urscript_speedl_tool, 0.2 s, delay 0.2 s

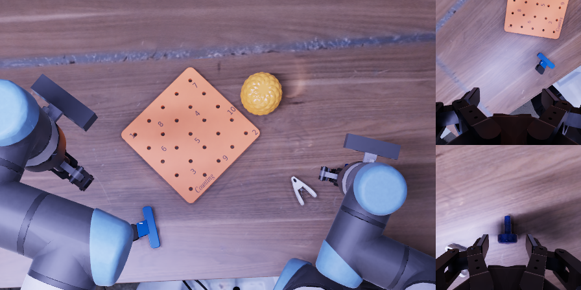R 254 1206 154, 4 98 17, 97 0 -23, 52. L -249 955 150, -3 100 -4, 80 0 -60, 85. Camera 1257, 0 98 18, 100 0 0

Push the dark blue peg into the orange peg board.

speedl(in_tool([-0.002, 0.000, 0.006, 0.00, 0.00, 0.00]), a=5) # right
rq_move(99) # right
speedl(in_tool([0.000, 0.000, 0.000, 0.00, 0.00, 0.00]), a=5) # left
rq_move(0) # left
